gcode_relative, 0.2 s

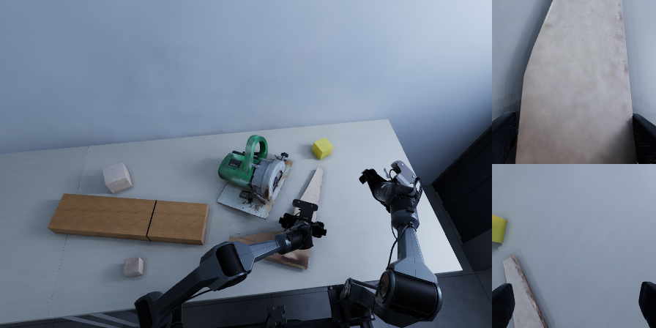R 298 -424 197, 52 -19 -83, -75 -57 -34, 98. L 279 -200 23, 53 -23 -82, -38 -92 1, 90. Camera -125 32 1053, 55 -4 -83, -9 -100 -2

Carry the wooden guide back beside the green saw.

T1 G91 G1 X0.0 Y0.0 Z0.0 A0.0 B0.0 C0.0 S99.8
T2 G91 G1 X0.1 Y0.1 Z-0.7 A0.2 B0.1 C0.3 S99.8
